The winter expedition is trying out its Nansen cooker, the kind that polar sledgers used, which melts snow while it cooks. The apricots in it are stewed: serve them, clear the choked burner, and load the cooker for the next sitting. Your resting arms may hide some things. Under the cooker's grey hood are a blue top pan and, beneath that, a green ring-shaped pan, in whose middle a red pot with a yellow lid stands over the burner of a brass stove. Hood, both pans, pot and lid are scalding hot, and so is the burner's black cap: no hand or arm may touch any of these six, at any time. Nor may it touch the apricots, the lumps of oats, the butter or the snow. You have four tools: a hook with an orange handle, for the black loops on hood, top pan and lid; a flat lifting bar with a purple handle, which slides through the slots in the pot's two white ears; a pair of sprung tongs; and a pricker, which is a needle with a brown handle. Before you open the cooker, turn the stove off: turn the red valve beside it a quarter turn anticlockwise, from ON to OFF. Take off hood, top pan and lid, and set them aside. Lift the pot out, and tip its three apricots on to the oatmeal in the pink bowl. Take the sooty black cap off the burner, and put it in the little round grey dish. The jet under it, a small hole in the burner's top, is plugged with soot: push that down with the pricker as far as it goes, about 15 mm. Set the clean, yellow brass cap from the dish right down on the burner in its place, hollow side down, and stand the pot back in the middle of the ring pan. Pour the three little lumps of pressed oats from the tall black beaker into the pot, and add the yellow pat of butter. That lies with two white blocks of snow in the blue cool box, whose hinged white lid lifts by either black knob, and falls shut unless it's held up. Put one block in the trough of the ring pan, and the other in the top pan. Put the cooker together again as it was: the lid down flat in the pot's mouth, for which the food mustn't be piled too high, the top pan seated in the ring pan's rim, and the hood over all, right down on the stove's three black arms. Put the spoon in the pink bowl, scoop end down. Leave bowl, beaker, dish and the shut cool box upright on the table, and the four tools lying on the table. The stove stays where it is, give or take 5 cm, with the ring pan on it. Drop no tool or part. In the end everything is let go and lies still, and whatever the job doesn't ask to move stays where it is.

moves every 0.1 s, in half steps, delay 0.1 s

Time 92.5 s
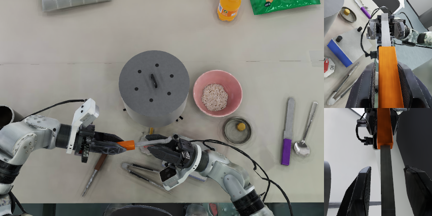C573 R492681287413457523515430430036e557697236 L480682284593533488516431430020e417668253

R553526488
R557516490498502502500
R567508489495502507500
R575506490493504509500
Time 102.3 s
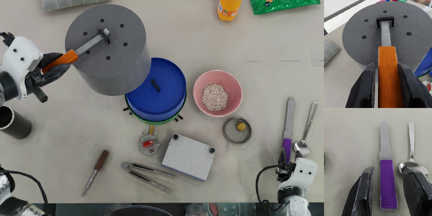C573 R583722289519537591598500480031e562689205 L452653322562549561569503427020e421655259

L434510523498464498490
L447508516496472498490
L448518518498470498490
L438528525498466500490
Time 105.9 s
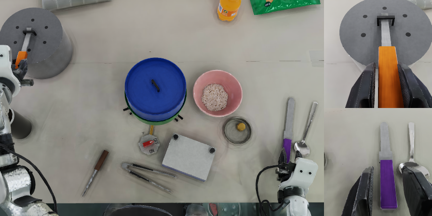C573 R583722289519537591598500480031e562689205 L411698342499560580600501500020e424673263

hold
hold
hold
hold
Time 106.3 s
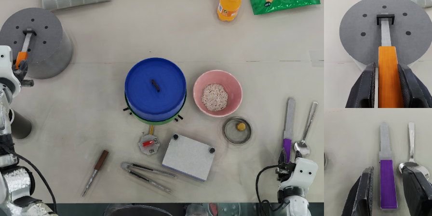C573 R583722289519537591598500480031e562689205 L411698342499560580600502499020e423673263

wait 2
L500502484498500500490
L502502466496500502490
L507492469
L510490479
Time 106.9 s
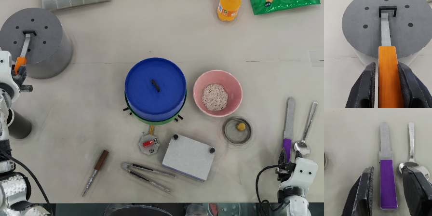C573 R583722289519537591598500480031e562689205 L411699338498562579600504500020e421673259

L511472475
L508452465502502498490
L534448462502516496490
L561456465501528494490
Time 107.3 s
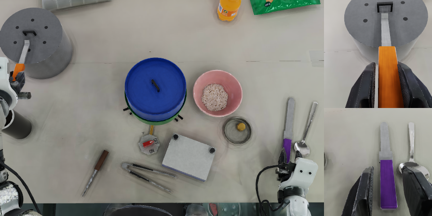C573 R583722289519537591598500480031e562689205 L412695333499563578600504498020e418672255

L560470473501528494490
L566472477504530496490
L570472478506534495490
L562476481504530496490
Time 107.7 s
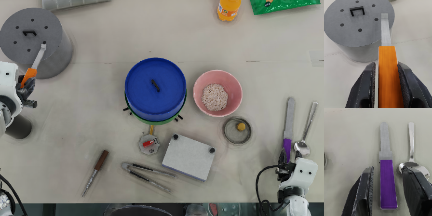C573 R583722289519537591598500480031e562689205 L423690327514563576598502481020e416670251

L563476483504528498490
L568478481504530498490
L561480483504528498490
L560484481504528498490
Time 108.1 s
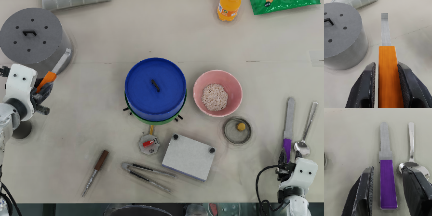C573 R583722289519537591598500480031e562689205 L435687324529562573593502462020e416669250

L566486479504530500490
L560486479504528500490
L560488477502528500490
L565488473502528498490
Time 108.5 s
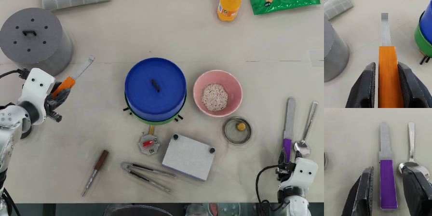C573 R583722289519537591598500480031e562689205 L446686320541562567584503446020e415668250

L558490476502526498490
L559496470500526498490
L563498467500528498490
L559498470500524498490
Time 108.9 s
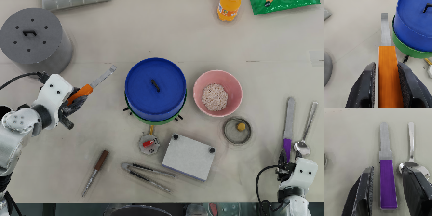C573 R583722289519537591598500480031e562689205 L457685314552561559574503433020e416668251

L551504472500522498490
L546508475498518498490
L540506478500516498490
L532504482500514498490
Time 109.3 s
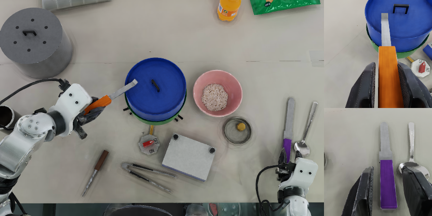C573 R583722289519537591598500480031e562689205 L466686309559562552564503423020e416669252

L523502487500510498490
L516506498
L513508505
L509508509
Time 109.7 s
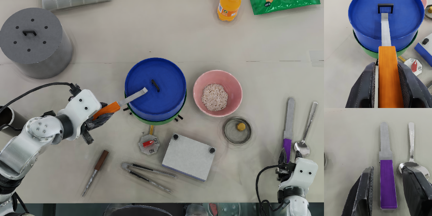C573 R583722289519537591598500480031e562689205 L471688306563563546558502418020e417670253

L507508509
L505508512
L505508512502500500490
L503504512
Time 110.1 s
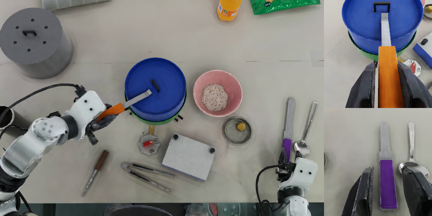C573 R583722289519537591598500480031e562689205 L473690306563563545557501418020e418672254

L499500510
L497498508
L497496508
L495496509
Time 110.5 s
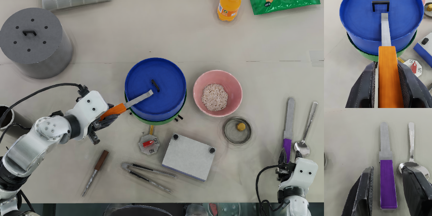C573 R583722289519537591598500480031e562689205 L474691306563563545556502417020e418672255

L495498509
L495498509
L497496506
L500496502
hold
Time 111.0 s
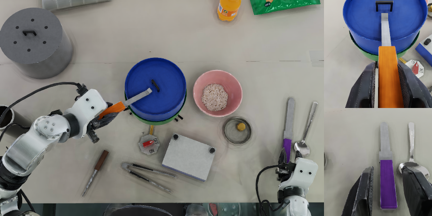C573 R584722289519537591598500480031e562689205 L473691307563563546557502418020e418672255

hold
hold
hold
L508502503504500496490
L515504506505500493490
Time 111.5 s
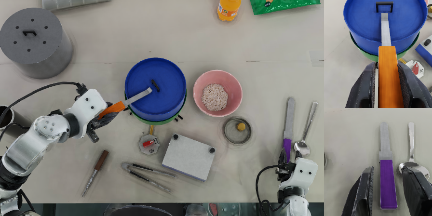C573 R584722289519537591598500480031e562689205 L473690307563562546557502418020e418673255

L519502512506500495490
L520500516
L518502514
L514504515
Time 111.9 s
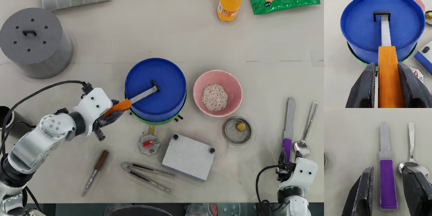C573 R584722289519537591598500480031e562689205 L477690309566559547556502417020e420675257

L507506509
L501504506
L498496502
L498486502
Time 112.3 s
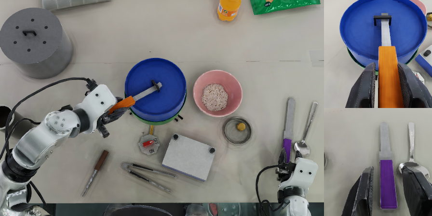C573 R584722289519537591598500480031e562689205 L479690310566559547557502418020e421675259

L500478500
L500472500
L502478500
L500490500
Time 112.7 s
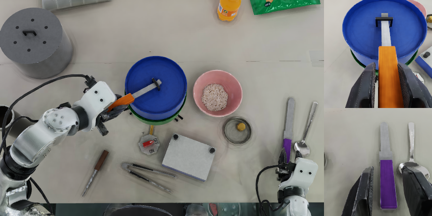C573 R584722289519537591598500480031e562689205 L478686311565560547557503418020e422673261

hold
L500496500
L500496500
L500496500
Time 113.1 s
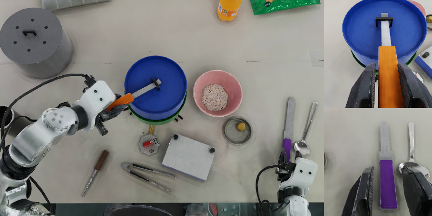C573 R584722289519537591598500480031e562689205 L478686311564560547557503418020e422672261

L502496502
L502496502
hold
hold
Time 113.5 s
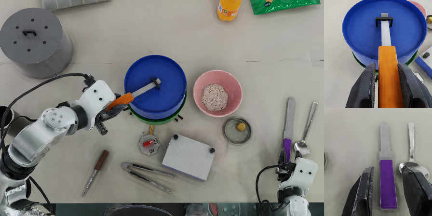C573 R584722289519537591598500480031e562689205 L478685311564560547557503418020e422672261

hold
L500480498503500494490
L498460498508500485490
L490450499512498483490
L482452502512496483490
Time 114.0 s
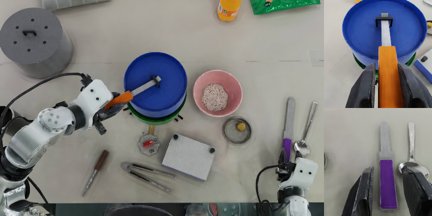C573 R584722289519537591598500480031e562689205 L478682311567556549558502419020e421672260

L470464505509494489490
L461474508507492493490
L441486514504486498490
L426492522504482500490
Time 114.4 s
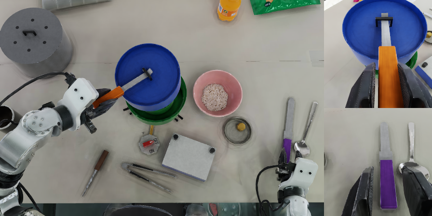C573 R584722289519537591598500480031e562689205 L472677311568549554561501421020e418671256

L416492527504478500490
L416490527504478500490
L428490524504482502490
L428492524504482502490
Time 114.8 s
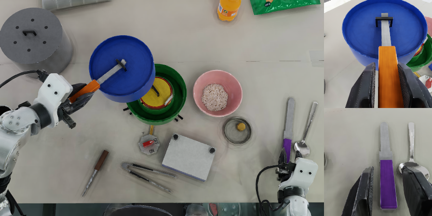C573 R584722289519537591598500480031e562689205 L459677315562549562570501429020e416670250

L422496522502482502490
L436498519502484502490
L444508518504486502490
L445522516502486502490
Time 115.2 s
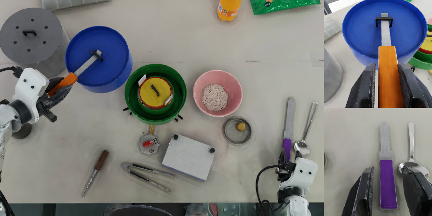C573 R584722289519537591598500480031e562689205 L448677319555548568577501436020e415669248

L449548515502488504490
L461564512502490504490
L477562507502496504490
L483562506501496506490
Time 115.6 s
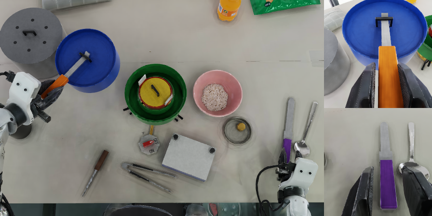C573 R584722289519537591598500480031e562689205 L440687321551548571581500442020e415674246

L488570505497498508490
L492568503493498509490
L494566501491500511490
L496562500489500511490
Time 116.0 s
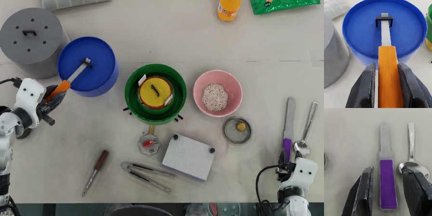C573 R584722289519537591598500480031e562689205 L439698322549551571582501443020e416679245

L498558500489500511490
L498540500491500509490
L498532498493500507490
L498528500495500507490
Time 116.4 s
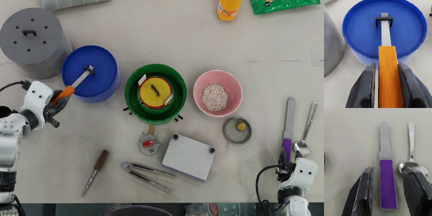C573 R584722289519537591598500480031e562689205 L439707322547557568582501443020e417681246

L498528500497500506490
L498522500
L498512498
L498512498
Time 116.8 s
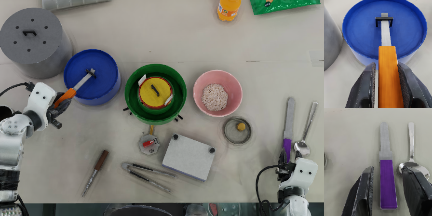C573 R584722289519537591598500480031e562689205 L439711322545559567582501443020e417682247

L498514498
L498520498
L498520496
L496514496
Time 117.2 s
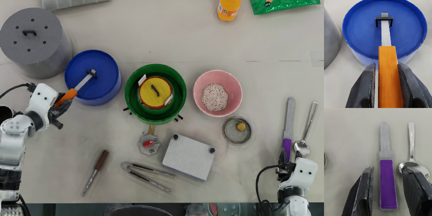C573 R584722289519537591598500480031e562689205 L439713323546559567582501443020e418683247

L496510496
L497508494
L497508494
L499506494
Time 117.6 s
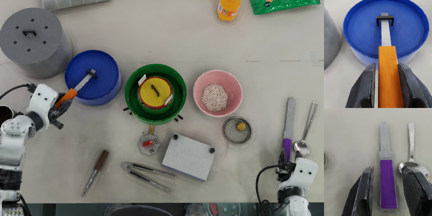C573 R584722289519537591598500480031e562689205 L439714323545558567582502443020e418684247

L499506494
L500506496
hold
hold
hold
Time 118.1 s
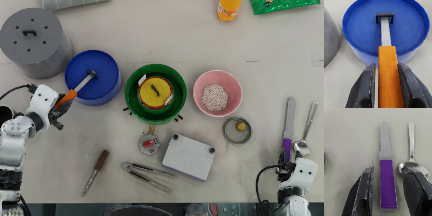C573 R584722289519537591598500480031e562689205 L439714323545559567582502443020e418684246

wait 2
L491500487
L483500474498500500490
L484492478
L490488485
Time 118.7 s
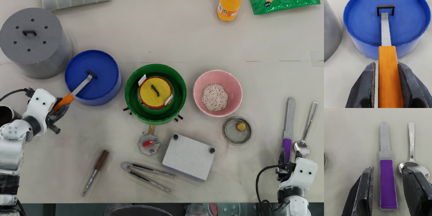C573 R584722289519537591598500480031e562689205 L436715320543561566582504443020e417683244

L498462480
L501438470502502498490
L543422471502508496490
L582418479503510494490
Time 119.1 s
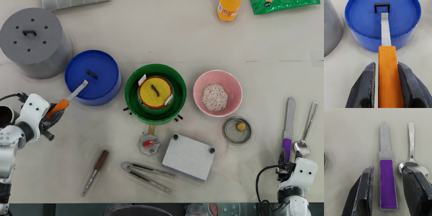C573 R584722289519537591598500480031e562689205 L435710315544563565581503442020e415679240

L594434478501510494490
L584452473499506494490
L574464474500504496490
L573470472498506496490
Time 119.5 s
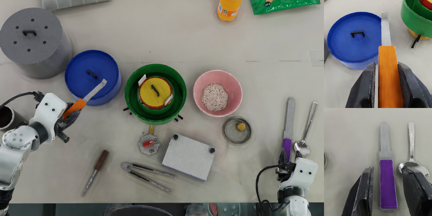C573 R584722289519537591598500480031e562689205 L450699311548561563578503438020e414676241

L575476468496508496490
L573484466494510497490
L569498468494510497490
L560508473494508497490
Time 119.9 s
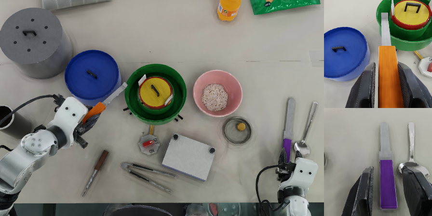C573 R584722289519537591598500480031e562689205 L463693307551560561575504434020e415675245

L550512479496508496490
L540512482496506498490
L533508486498504498490
L525512493
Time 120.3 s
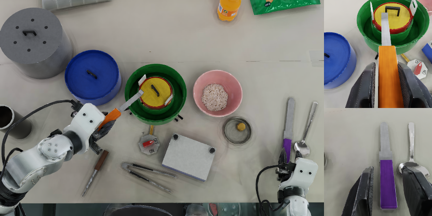C573 R584722289519537591598500480031e562689205 L471694303554560559572504430020e416677248

L516516500
L513516505
L509514509
L509512509
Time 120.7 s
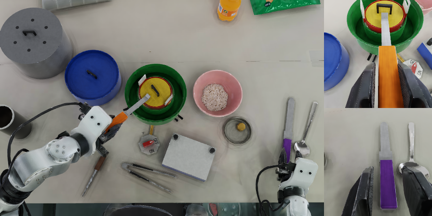C573 R584722289519537591598500480031e562689205 L474696302555561557570502429020e417678250

L509512509500500498490
L507508509
L503504508
L501500506
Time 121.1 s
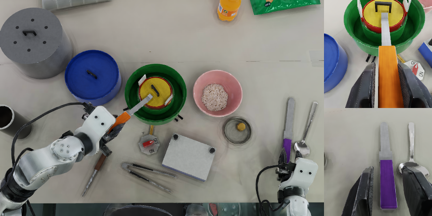C573 R584722289519537591598500480031e562689205 L476698303555561557570503429020e418680251

L501498506
L500498504
L500498504
L500498504
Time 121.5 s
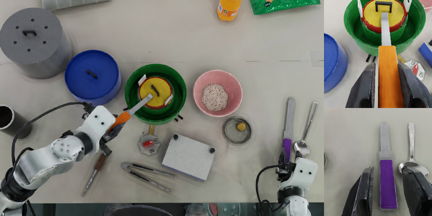C573 R584722289519537591598500480031e562689205 L475698303555561557570503429020e418680251

hold
hold
hold
hold
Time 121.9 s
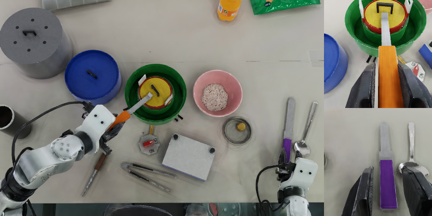C573 R584722289519537591598500480031e562689205 L475698304555561557571502429020e418680251

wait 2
L506502501
L511504505
L515506510
L514506515
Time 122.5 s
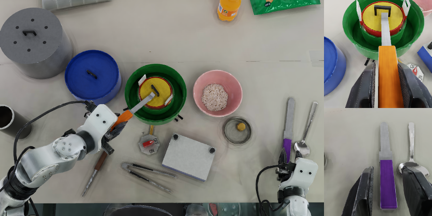C573 R584722289519537591598500480031e562689205 L477698304556560557570502429020e419681252

L514506517500500500490
L514506517
L509504511
L505502506
